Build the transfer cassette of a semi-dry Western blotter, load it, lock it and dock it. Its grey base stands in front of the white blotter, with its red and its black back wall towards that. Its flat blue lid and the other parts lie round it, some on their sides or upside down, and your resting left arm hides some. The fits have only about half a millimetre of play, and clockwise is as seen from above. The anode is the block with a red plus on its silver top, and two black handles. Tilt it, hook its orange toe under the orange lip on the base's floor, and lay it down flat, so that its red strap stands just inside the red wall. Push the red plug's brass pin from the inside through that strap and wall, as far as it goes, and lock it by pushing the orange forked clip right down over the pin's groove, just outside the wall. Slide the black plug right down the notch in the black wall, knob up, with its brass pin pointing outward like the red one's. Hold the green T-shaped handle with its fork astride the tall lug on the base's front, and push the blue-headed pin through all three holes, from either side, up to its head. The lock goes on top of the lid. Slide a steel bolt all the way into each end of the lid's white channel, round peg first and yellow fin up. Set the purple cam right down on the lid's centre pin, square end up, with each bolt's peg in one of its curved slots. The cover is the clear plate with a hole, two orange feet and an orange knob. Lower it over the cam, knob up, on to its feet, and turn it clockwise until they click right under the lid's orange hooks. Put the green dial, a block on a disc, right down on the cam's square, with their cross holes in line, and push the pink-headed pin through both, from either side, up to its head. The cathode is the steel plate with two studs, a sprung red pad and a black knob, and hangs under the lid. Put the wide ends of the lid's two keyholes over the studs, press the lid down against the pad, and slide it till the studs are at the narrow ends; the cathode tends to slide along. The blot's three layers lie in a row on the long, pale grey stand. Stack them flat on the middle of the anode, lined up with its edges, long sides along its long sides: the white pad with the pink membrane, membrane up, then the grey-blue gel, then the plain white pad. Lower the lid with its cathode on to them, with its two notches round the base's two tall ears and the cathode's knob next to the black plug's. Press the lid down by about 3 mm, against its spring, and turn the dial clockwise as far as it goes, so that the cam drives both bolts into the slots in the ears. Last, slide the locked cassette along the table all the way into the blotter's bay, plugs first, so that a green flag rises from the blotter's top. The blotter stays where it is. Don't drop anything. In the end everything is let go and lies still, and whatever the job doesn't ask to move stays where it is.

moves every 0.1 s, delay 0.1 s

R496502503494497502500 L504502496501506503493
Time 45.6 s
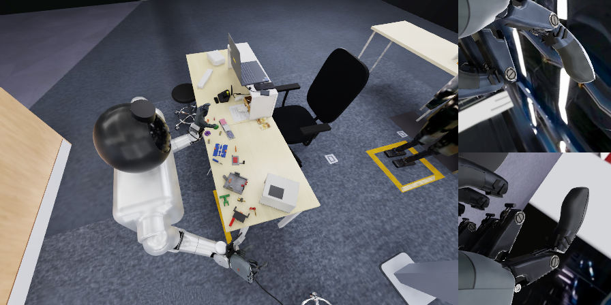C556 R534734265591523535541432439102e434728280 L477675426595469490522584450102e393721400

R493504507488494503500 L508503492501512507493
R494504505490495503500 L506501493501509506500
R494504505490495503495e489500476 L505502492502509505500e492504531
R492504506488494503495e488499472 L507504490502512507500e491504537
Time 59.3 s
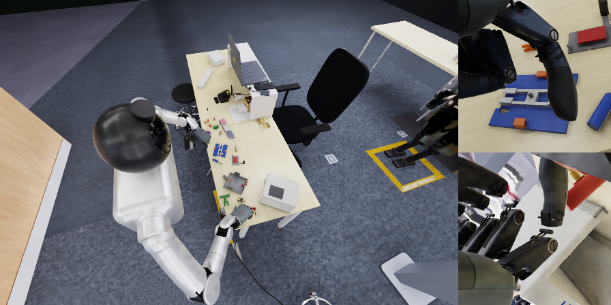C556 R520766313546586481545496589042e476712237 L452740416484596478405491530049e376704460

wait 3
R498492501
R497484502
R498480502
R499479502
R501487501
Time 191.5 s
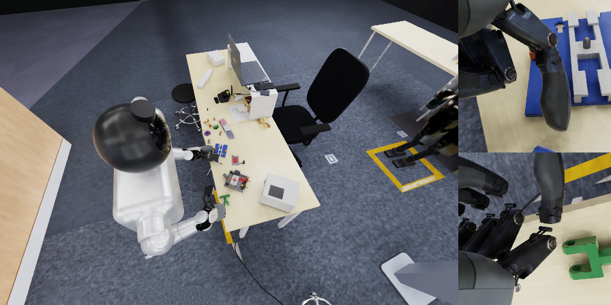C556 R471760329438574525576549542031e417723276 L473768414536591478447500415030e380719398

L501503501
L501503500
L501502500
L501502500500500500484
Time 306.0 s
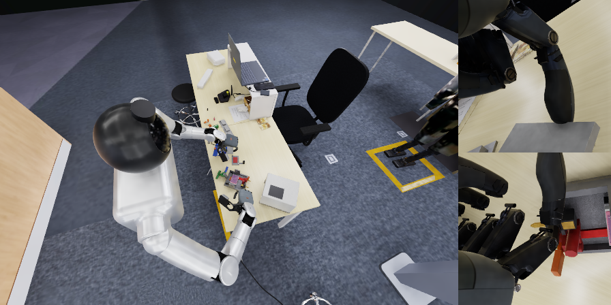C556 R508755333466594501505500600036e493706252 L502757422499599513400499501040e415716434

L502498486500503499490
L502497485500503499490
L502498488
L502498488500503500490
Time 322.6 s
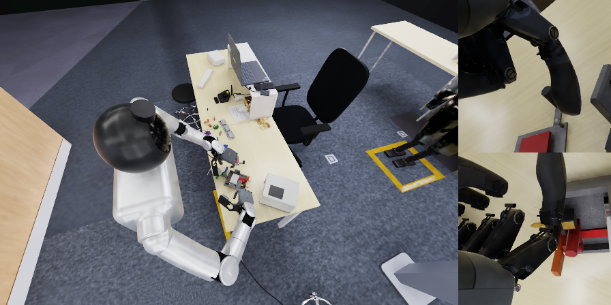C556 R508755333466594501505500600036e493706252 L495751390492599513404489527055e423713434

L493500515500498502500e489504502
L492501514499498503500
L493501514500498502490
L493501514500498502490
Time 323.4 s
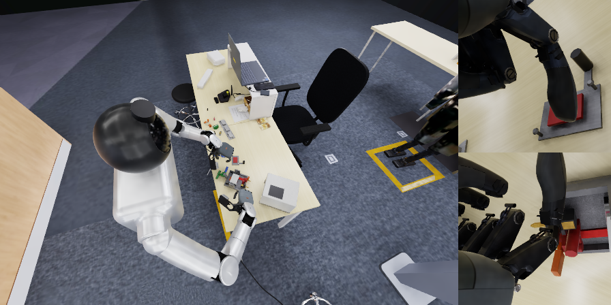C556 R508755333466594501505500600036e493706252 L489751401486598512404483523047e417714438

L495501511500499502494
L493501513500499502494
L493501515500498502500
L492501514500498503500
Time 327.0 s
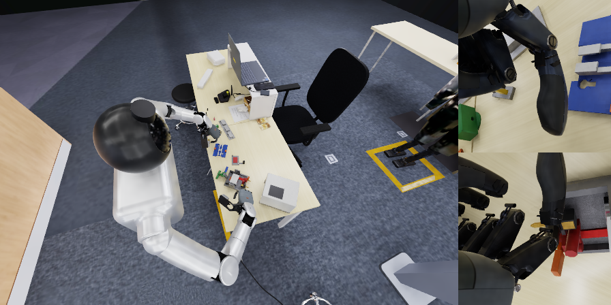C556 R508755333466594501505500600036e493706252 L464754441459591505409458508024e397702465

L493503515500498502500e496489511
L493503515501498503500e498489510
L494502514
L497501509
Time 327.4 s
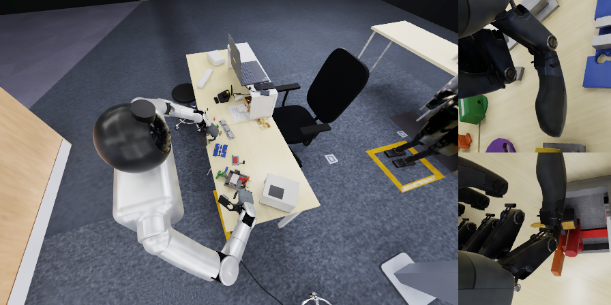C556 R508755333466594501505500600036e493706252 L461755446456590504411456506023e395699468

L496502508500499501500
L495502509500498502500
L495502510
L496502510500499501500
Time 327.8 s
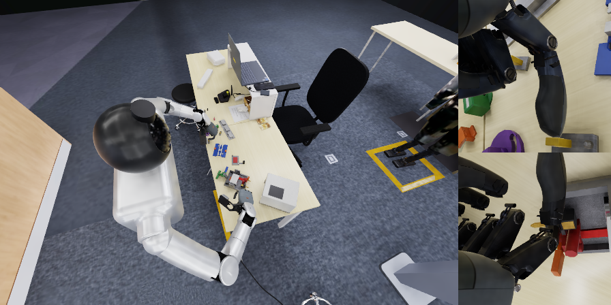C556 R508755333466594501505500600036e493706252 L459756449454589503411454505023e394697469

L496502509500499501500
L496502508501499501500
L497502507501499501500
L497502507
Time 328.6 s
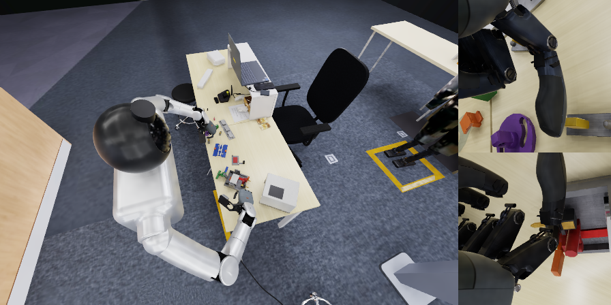C556 R508755333466594501505500600036e493706252 L456757453452588502413452504022e393695471

L499501505500499501500
L499501505
L499500504
L498500504
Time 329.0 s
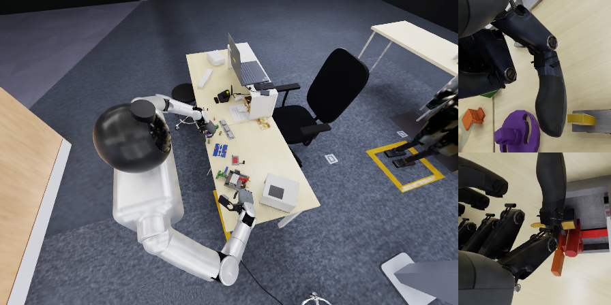C556 R508755333466594501505500600036e493706252 L456758455451587501413451503022e393694472

L498501505
L498501505501499501500
L498501505
L498501504
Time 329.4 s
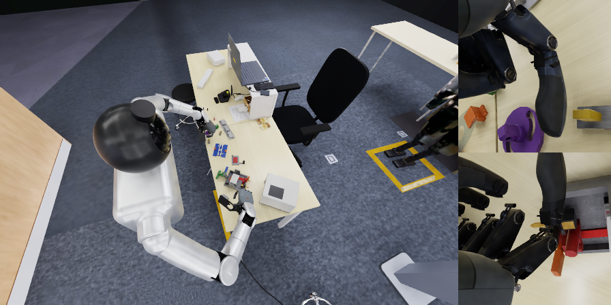C556 R508755333466594501505500600036e493706252 L455758456450587501413450503022e393694472

L499501503
L499500503
L500498502
L500498502
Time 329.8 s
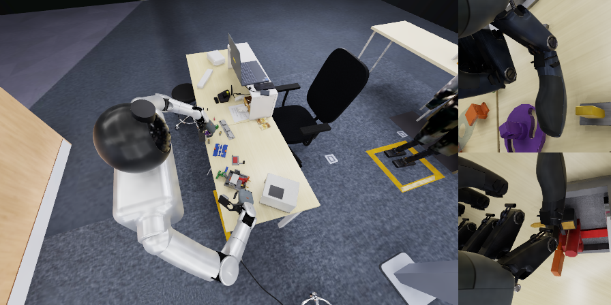C556 R508755333466594501505500600036e493706252 L455758456450587501413450503022e392693472

hold
L500499502
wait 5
L504503500500499492500
L507506499499499485500
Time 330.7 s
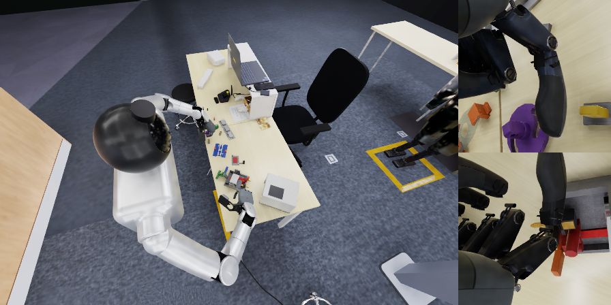C556 R508755333466594501505500600036e493706252 L455758457453588501412453502022e391693472

L504508499499499483500
L504509499500498483500
L503509499500498484500
L503508498500499485500
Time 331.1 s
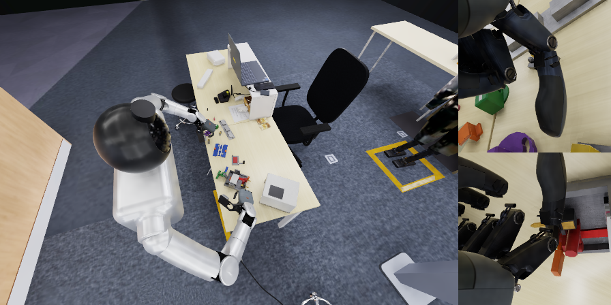C556 R508755333466594501505500600036e493706252 L459760457474597500403474500022e385693472

L501506500500499490500
L501507500500499494500
L503507499500500493500
L502507498499500493500
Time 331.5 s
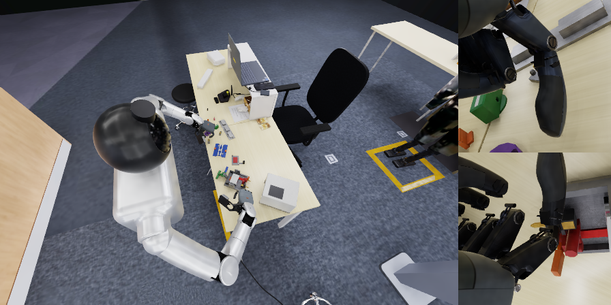C556 R508755333466594501505500600036e493706252 L460762457492600501400492499022e381694470

L501507499499499495500
L501506499500499496500
L501505499
L500505499
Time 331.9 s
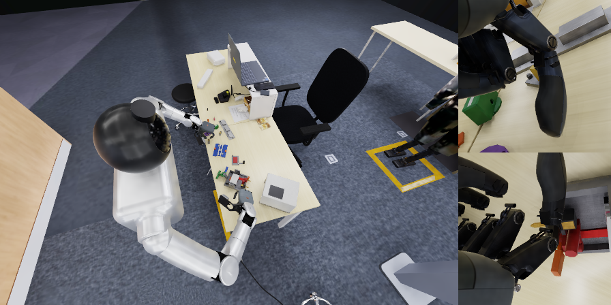C556 R508755333466594501505500600036e493706252 L461764456500600500400500498022e380696469

L500505499
L500505499
L500504498
L501504498
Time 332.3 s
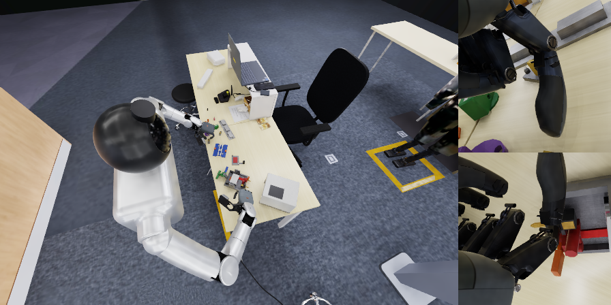C556 R508755333466594501505500600036e493706252 L461766457500600500400500497022e380697468

L501504499
L501504499
L501504499
L501504499
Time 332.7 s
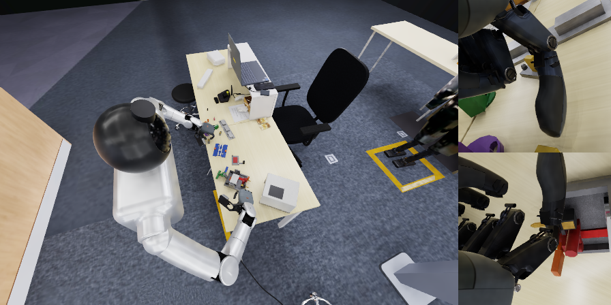C556 R508755333466594501505500600036e493706252 L461768457500600500400500497022e381698467

L501503499
L501503498
L501504498
L501503499
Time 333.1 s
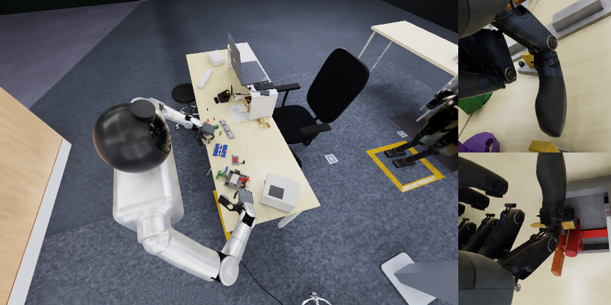C556 R508755333466594501505500600036e493706252 L461769456500600500400500497022e381698467

L501502499
hold
hold
hold
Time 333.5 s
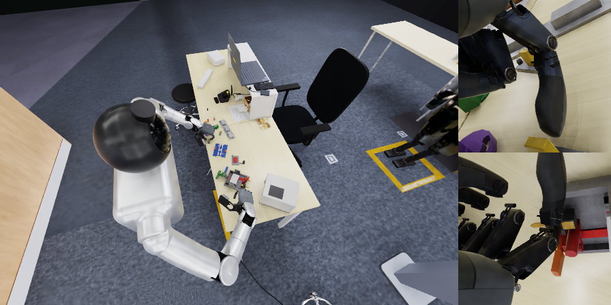C556 R508755333466594501505500600036e493706252 L461769456500600500400500498022e381699467

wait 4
L500500500500500500481
L500500500500500500481
hold
hold
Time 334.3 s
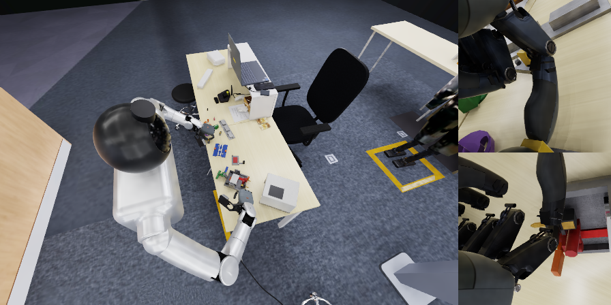C556 R508755333466594501505500600036e493706252 L461769456500600500400500498003e381698467

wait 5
L500488500
L500476500500501500500
L501473499498508504500
L501476496496513508500
L505476496496515508500
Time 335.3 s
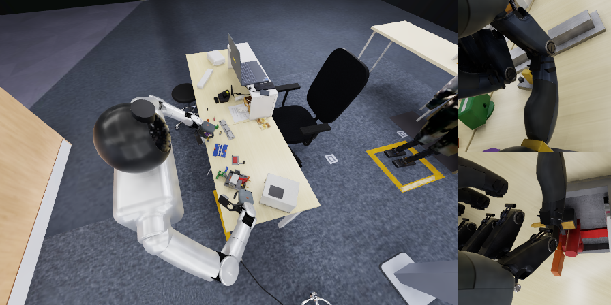C556 R508755333466594501505500600036e493706252 L461761455495600497400495506003e382694470

L505478496496515508500
L506478496496515507500
L506478496496515507500
L506479497496514508500
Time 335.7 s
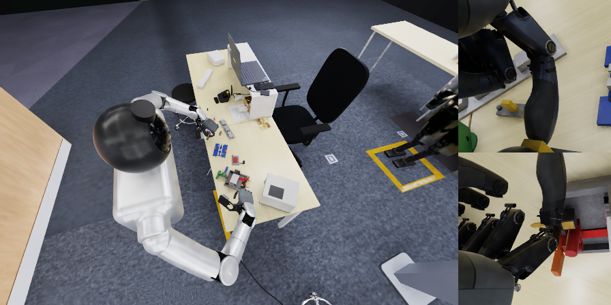C556 R508755333466594501505500600036e493706252 L462753451482598492406485530003e388690474

L506479497496514508500
L506478496496515508500
L506479495495515508500
L506487497497508504500
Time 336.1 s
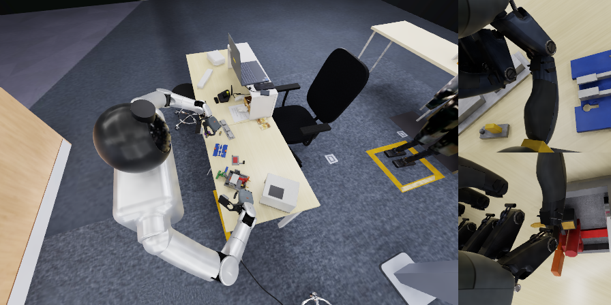C556 R508755333466594501505500600036e493706252 L463744449467594491418476551003e397687476

L504495500
hold
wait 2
L504504501501498498500
L508508502502496496500
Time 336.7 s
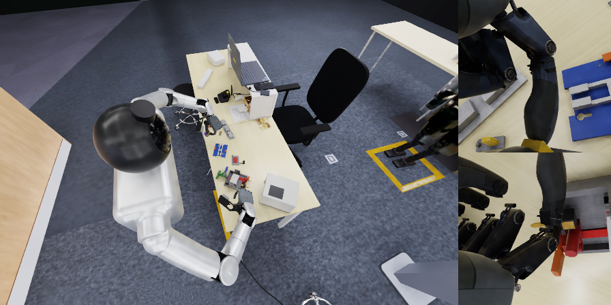C556 R508755333466594501505500600036e493706252 L465742449465593491420475555003e400686476

L510510502502495496500
L510510502502495496500
L511510502502495495500
L507506501501497497500e502499501
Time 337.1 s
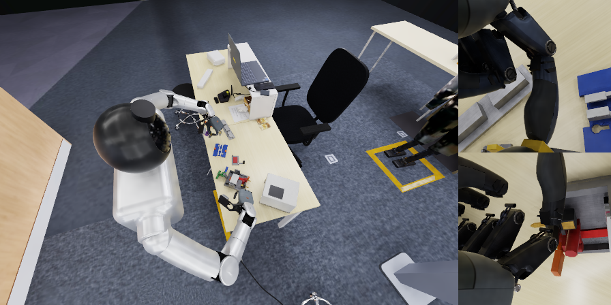C556 R508755333466594501505500600037e493706252 L469746450472596492415479548003e401688475

L506506501501497497500e503498501
L509507504502495496500
L510509503502495496500
L510510501501495496500
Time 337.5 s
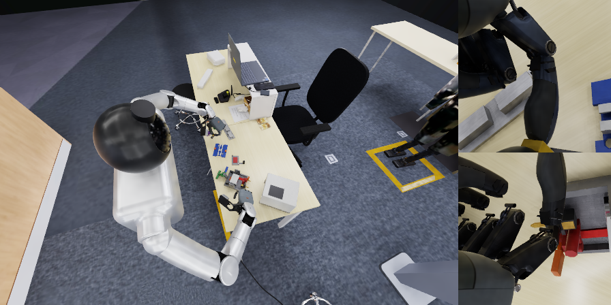C556 R508755333466594501505500600037e493706252 L472749451477597493411482543003e401689474

L511510502502495496500
L506507501501497497500
L507506501501497497500
L509508502502495496500
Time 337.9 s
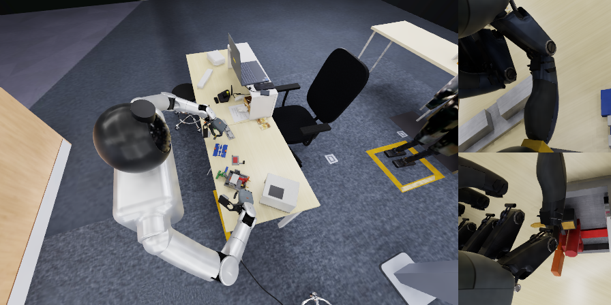C556 R508755333466594501505500600037e493706252 L476752452482598494409485538003e402691473

L511509501502495495500
L510510502501495496500
L510510502501495496500
L507507501501496497500
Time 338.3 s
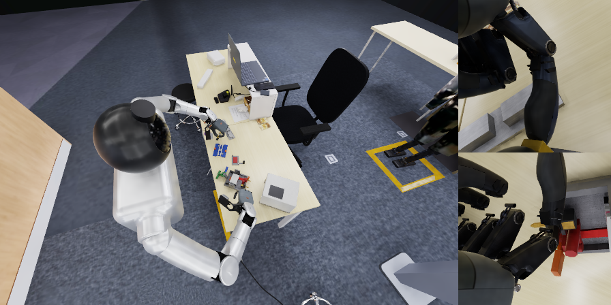C556 R508755333466594501505500600037e493706252 L480756453489599496405490531003e403694470

L506506500501497497500
L507507502501497497500
L506508501501496497500
L506507501501496497500
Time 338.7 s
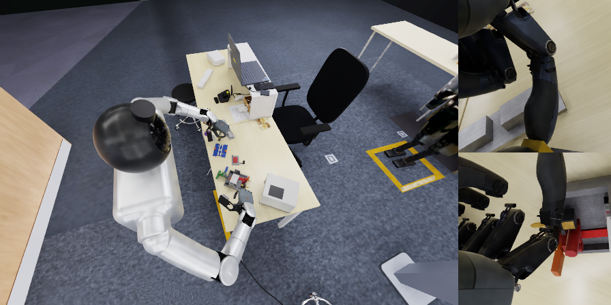C556 R508755333466594501505500600037e493706252 L483759454493600498404494526003e404696469

L506506501501497498500
L506505501501497498500
L505504501501498497500
L504504501501498498500
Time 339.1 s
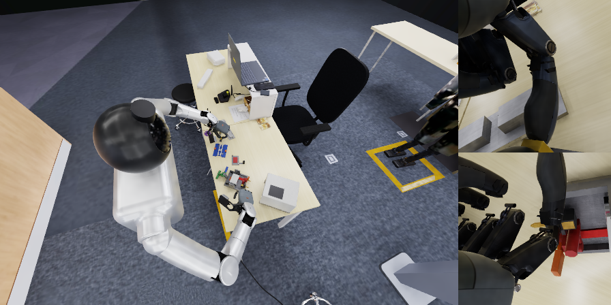C556 R508755333466594501505500600037e493706252 L486762454497600499402497522003e405698467

L504505501501498499500
L503503500
L502502500
L501503501
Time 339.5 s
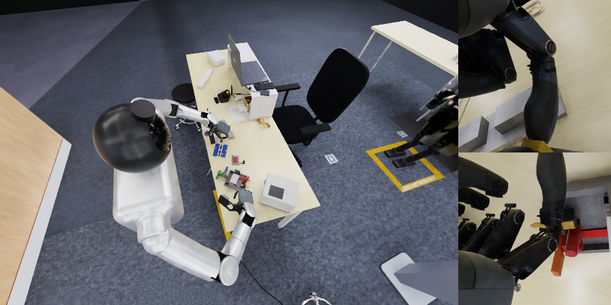C556 R508755333466594501505500600037e493706252 L487763455498600500402498520003e406699466

L501503500500499499500
L501503499
L500504499
L500504500
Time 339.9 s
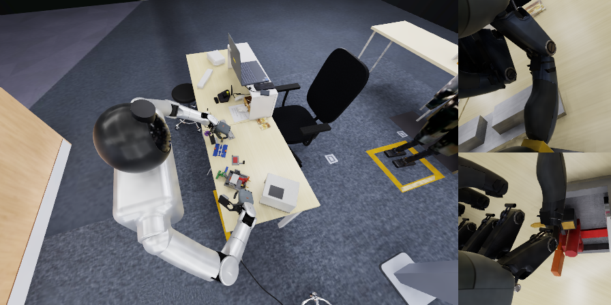C556 R508755333466594501505500600037e493706252 L487764455499600501402499519003e406700465

L499504499
L499504499
L500504499
L500504499
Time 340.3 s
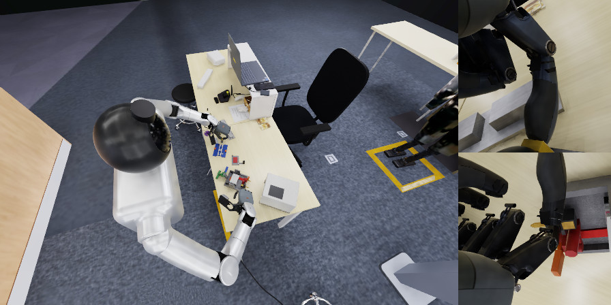C556 R508755333466594501505500600037e493706252 L487766455499600501402499519003e407700464

L500504499
L500503500
L500503499
L501503499
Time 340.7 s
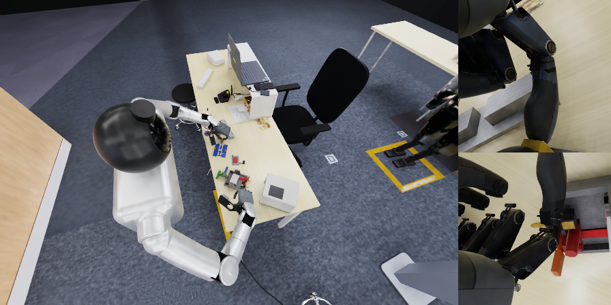C556 R508755333466594501505500600037e493706252 L487767455499600501402499519003e407701464

hold
hold
hold
hold
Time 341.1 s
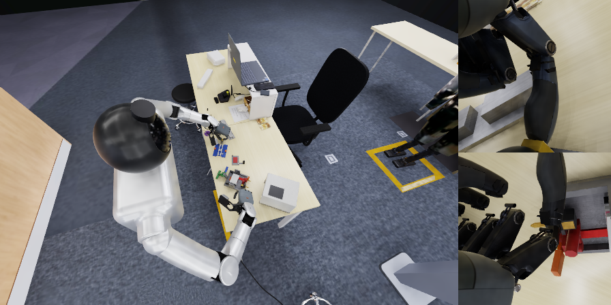C556 R508755333466594501505500600037e493706252 L487768455499600501402499519003e408701463

L500500499
L500501498
L500502497
L499502498
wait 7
L500500499
L499501498
L499501498
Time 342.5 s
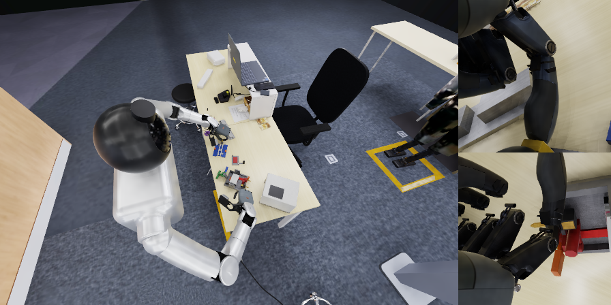C556 R508755333466594501505500600037e493706252 L487768454499600500402499519003e407701463

hold
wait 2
L500500498
L500500497
L500500497
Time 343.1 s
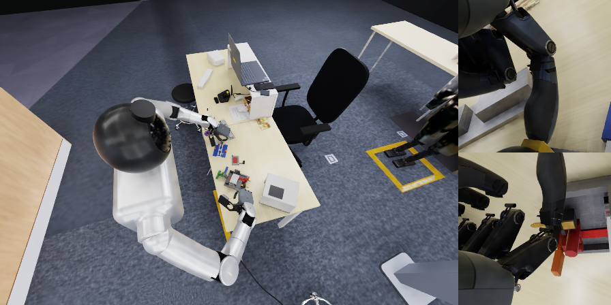C556 R508755333466594501505500600037e493706252 L487768453499600501402499519003e407702463

L500500497
L500500497
L499500496
L499500496
